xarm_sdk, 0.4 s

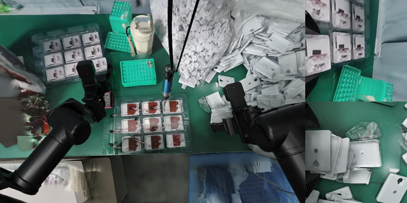R 520 -407 25, 16 1 -99, 27 -96 3, 78. L 752 77 21, 84 13 -53, 15 -99 0, 72. Camera 413 -138 755, 25 0 -97, 0 -100 0
right.set_servo_cartesian([519.8, -407.3, 25.5, 178.1, -9.2, 16.2])
right.set_gripper_position(702)
left.set_servo_cartesian([751.9, 76.8, 21.2, 179.8, -57.8, 9.0])
left.set_gripper_position(653)

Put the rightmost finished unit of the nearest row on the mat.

right.set_servo_cartesian([520.0, -407.6, 22.4, 178.2, -9.1, 16.2])
left.set_servo_cartesian([752.1, 77.0, 21.3, 179.8, -57.8, 8.8])
left.set_gripper_position(610)
